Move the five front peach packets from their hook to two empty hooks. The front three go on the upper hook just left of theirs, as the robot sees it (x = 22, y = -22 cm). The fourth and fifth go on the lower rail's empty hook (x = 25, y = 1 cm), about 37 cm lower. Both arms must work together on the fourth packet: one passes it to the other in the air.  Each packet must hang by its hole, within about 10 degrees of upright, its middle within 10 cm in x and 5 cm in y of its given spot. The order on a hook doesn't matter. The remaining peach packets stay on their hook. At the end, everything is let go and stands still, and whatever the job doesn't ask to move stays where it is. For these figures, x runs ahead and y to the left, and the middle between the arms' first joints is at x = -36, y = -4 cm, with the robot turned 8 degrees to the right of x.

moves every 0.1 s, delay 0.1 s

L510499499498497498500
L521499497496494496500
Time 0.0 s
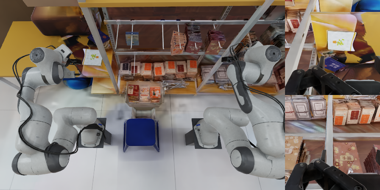C567 R636712398501586552400499503087e615673247 L382716402500587549400500501088e392673251

L547497494490488491490
L570494491485482487490
L588491490481478483484
L598489491478475481493
L602489492476474480486
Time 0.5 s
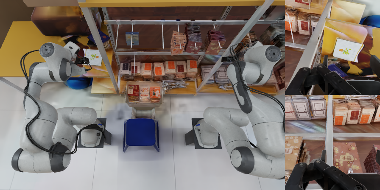C567 R636712398501586552400499503087e615673247 L400716398504592539402512483073e394670254

L603489493475473480493
L604489493475473480486
L604489493475473480493
L605489492475474480486
L605488491475474480492
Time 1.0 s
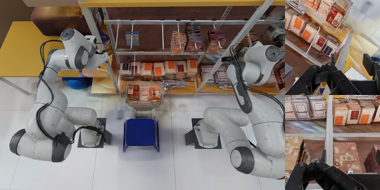C567 R636712398501586552400499503087e615673247 L437713395520596518419527448054e398660266

L605488491475474479486
L605487491475473480492
L601489497476474480487
L599490505477475481493
L595493519479476482489
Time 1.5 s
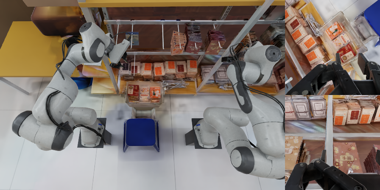C567 R636712398501586552400499503087e615673247 L473711392541591502449525418034e401652280

L592495529480478483494
L590496537481478483489
L589497541481479483493
L587497541481480483489
L585496541482480483494
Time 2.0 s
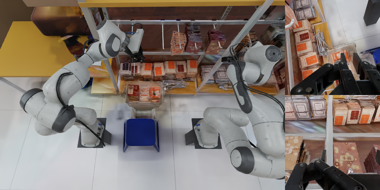C567 R636712398501586552400499503087e615673247 L503711402559581499478514403019e405647299

L570495534485484486494
L557494528488488489500
L537493518492492492500
L524491511495495494500
L515491506497497496500
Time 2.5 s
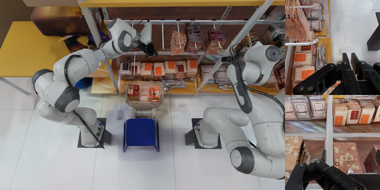C567 R636712398501586552400499503087e615673247 L522712412569572498495501400012e407646318

L511491503499498497500
L509492501499498497500
L508494501
L507496501
L505498501
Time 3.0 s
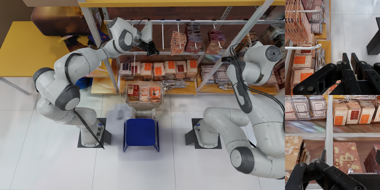C567 R636712398501586552400499503087e615673247 L524710413571570498497500400012e408646320

L503499501
hold
hold
hold
hold
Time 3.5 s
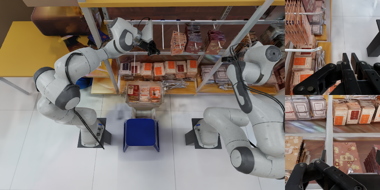C567 R636712398501586552400499503087e615673247 L525710414572569498498499400012e408647322

hold
L502500506
L505500513
L513501529
L520503543
L530505552
L539506556
L549506552
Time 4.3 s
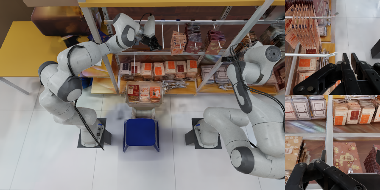C567 R636712398501586552400499503087e615673247 L530709424572569499499500400012e409649333

L555505547
L555506537
L553507528
L543510519
L533511513
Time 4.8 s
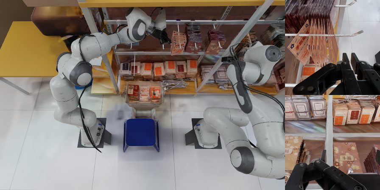C567 R636712398501586552400499503087e615673247 L547711437573569497498498400012e416660354

L520511510
L509509509502500503500
L501505508503499503500
L497503508503499503500
L496501506503499503500
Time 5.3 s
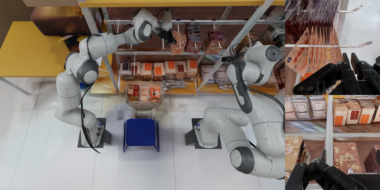C567 R636712398501586552400499503087e615673247 L555715439574568497498497400012e421665359

L495501505503500503500
L495502505503500504500
L495502505503500504500
L496501504502500503500
L497501501
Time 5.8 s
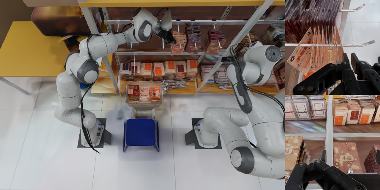C567 R636712398501586552400499503087e615673247 L555715440573569498499499400012e421665359

L498501500
L498501499
L498500498
L498500498
L499500498
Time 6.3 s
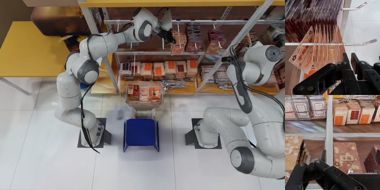C567 R636712398501586552400499503087e615673247 L554715440572570499499500400012e421665359

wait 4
L499500500
L499501500
L499504500
L499506500499500500500
L499509500
L499511500498500501500
L500511499
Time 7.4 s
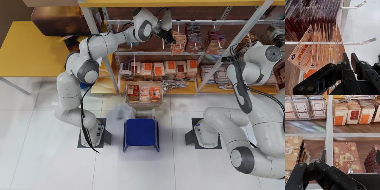C567 R636712398501586552400499503087e615673247 L554716440571570498498499400012e421665359

L500510499
L501508500
L501506500
L501505499
L501504499
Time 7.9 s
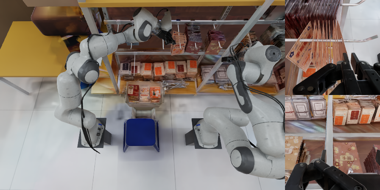C567 R636712398501586552400499503087e615673247 L554717440571571497498498400012e421666360

L502504499
L501504499
L501503500
L501502500
hold
hold
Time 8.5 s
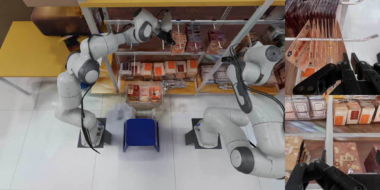C567 R636712398501586552400499503087e615673247 L554719440570571497498497400012e422666360

hold
hold
L501499501500500499488
L501499501500500499488
L501499501500500499491
hold
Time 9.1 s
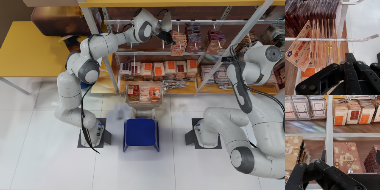C567 R636712398501586552400499503087e615673247 L554719440571571497498497400003e422666360

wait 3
L500499499
L499498498501500499497
L498498493
L497497488
L496497480498500499497
L495497473494501500497
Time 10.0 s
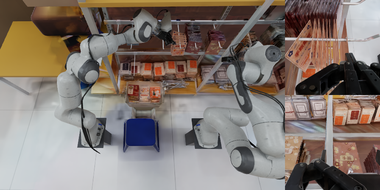C567 R636712398501586552400499503087e615673247 L554719440571570498499498400003e421666360

L495497469488501501497
L495496468484502501497
L495492468481502502497
L495488470480502502497
L496483473480501502497
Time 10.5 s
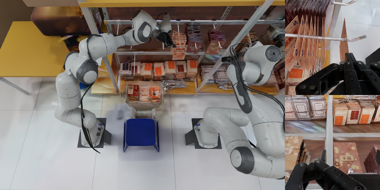C567 R636712398501586552400499503087e615673247 L554719433572568488499484401003e420665359

L496479477481501502497
L495477477484501502497
L493476477487501502497
L483477478491500501497
L472478478494499502497
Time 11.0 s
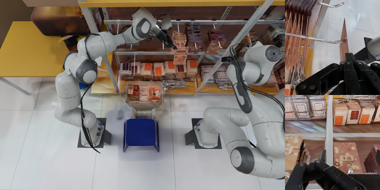C567 R636712398501586552400499503087e615673247 L554714426572565476499466406003e419664358

L451483481498497503497
L434489483501494505497
L423496487503493506497
L419502490504492507497
L430508494504494507497
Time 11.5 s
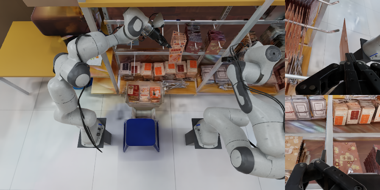C567 R636712398501586552400499503087e615673247 L540708424574564479505464407003e413656349

L443512498503497506497
L462512498502499504497
L476511498500501503497
L486507495
L491503494
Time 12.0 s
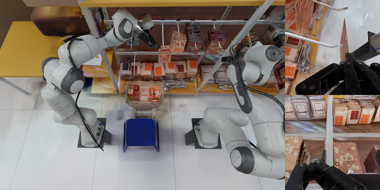C567 R636712398501586552400499503087e615673247 L525711426572568486512468406003e408651339

L493500493
L494498493
L494498493
L494498493
L494498494
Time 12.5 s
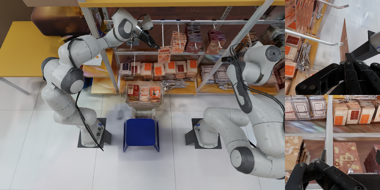C567 R636712398501586552400499503087e615673247 L525712425572568485511467406003e408651339

L495498496
L496499497
L498500498
hold
hold
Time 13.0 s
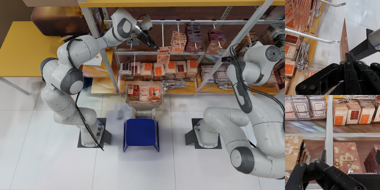C567 R636712398501586552400499503087e615673247 L523711424571569484510467406003e408650338

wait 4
L500501502
L500502503
L500504507
L500507510
L501510513
L502513516
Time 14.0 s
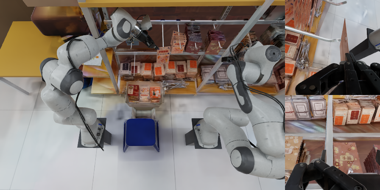C567 R636712398501586552400499503087e615673247 L523712424571569484510467406003e407650338

L504515518
L505516520
L507514524
L507513528
L507511533504499500497
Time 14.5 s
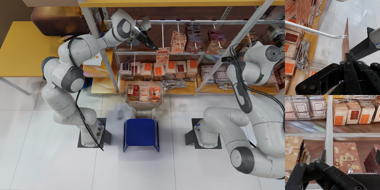C567 R636712398501586552400499503087e615673247 L522715426571568482509466406003e407651341

L506511538506498500497
L506511545511498500497
L507511545514498500497
L508508544517499500497
L508504543519499500497
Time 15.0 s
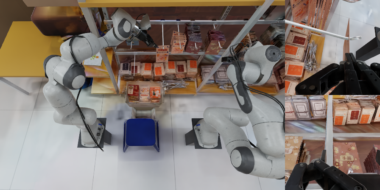C567 R636712398501586552400499503087e615673247 L522718435571569488509474404003e408653345

L508502538519499500497
L507503535519499500497
L507504529515500500497
L506505524512500501497
L506506518508500501497
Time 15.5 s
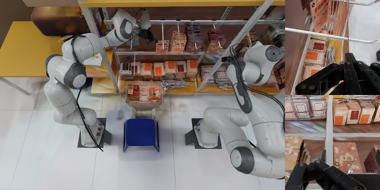C567 R636712398501586552400499503087e615673247 L523718445572569503510493401003e408654347

L506505514506499501497
L505505512504499501497
L505506510503499501497
L505506509503499501497
L505506509503499501497
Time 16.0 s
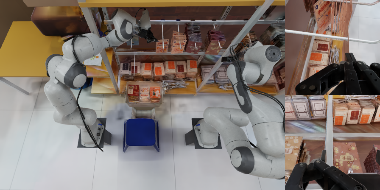C567 R636712398501586552400499503087e615673247 L523718447572569505510498401003e409654347

L505505507
L505503505
L504500503
L503499502
hold
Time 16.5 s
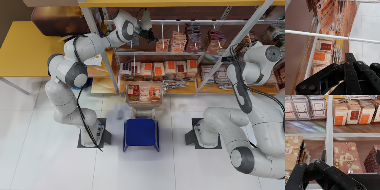C567 R636712398501586552400499503087e615673247 L524719449571570508510501401003e410655348

hold
hold
hold
hold
hold
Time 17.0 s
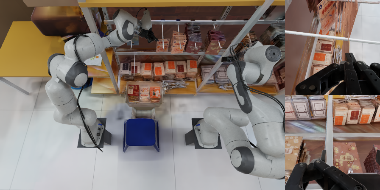C567 R636712398501586552400499503087e615673247 L524719449571570508510500401003e410655349

L499499499499500500514
L499499499499500500508
L497496499500500500508
L495494499
L495488498500501500500
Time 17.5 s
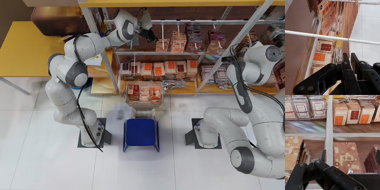C567 R636712398501586552400499503087e615673247 L524719449571569508511500401011e410655349

L494483497
L508480493499504501500
L521479489499507501500
L541482485499509501500
L558487484499510500500
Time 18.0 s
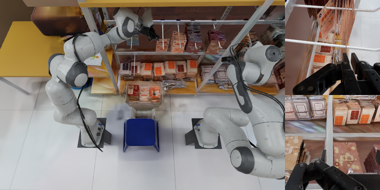C567 R636712398501586552400499503087e615673247 L527713448571570506508501400012e411656350

L565497486499509500500
L566504490498507499500
L553510497498505499500
L541513502498503499500
L525511506
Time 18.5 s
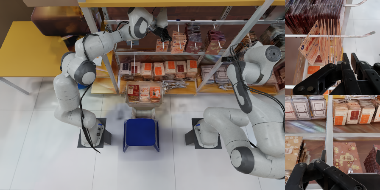C567 R636712398501586552400499503087e615673247 L549712443571570500499501400012e419662357

L514508506
L506503505
L502499504
L501497503
L500497502
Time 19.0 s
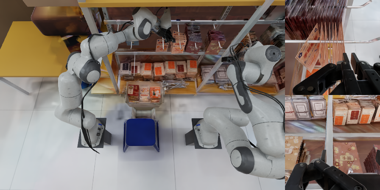C567 R636712398501586552400499503087e615673247 L553716444572570498498499400012e423667360

L500498501
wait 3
L500501499
L500502499
L500505499
L500508499499500501500
L500510500
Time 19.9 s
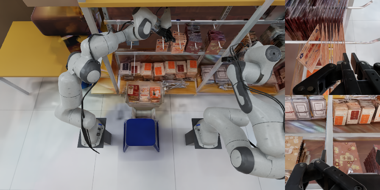C567 R636712398501586552400499503087e615673247 L554716444572570499499499400012e423667361

L500511499498500501500
L500509499
L500508499
L500505499
L500503499
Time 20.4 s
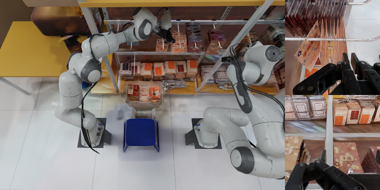C567 R636712398501586552400499503087e615673247 L554719444571570498499498400012e423668361

L500502499
L500502499
L500502499
L500502499
L500502499
L500502499
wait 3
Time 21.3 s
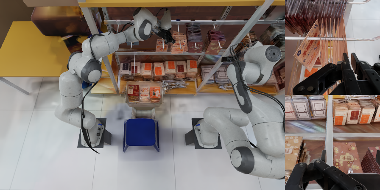C567 R636712398501586552400499503087e615673247 L554719444571570497499498400012e423668362

hold
L500500499500500500488
L500500499500500500488
L500500499500500500490
hold
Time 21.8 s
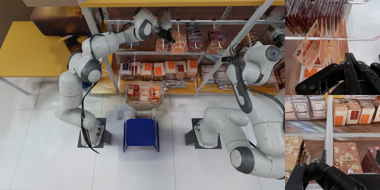C567 R636712398501586552400499503087e615673247 L554719444571570497499498400004e423668362

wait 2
L499499498
L499499498
L499498492501500499497
L499497487502500499497
L498497479
L497497471
L496497468497500499497
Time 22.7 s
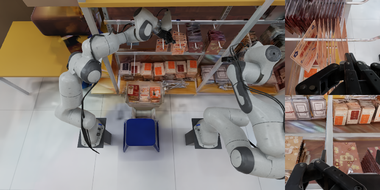C567 R636712398501586552400499503087e615673247 L554719442571571498498498400003e423667361

L495498466492500499497
L496497468487500499497
L496495469482500500497
L496491471480501500497
L496487473480501500497
